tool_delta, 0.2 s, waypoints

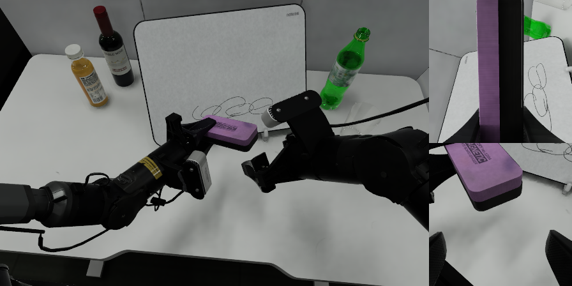R 91 440 238, -44 79 44, 82 15 55, 83. L -9 473 311, 67 18 72, 13 93 -35, 25. Camera 685, 0 86 52, 100 0 0

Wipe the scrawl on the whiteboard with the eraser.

R492458485512496490499 L534520475493525552475
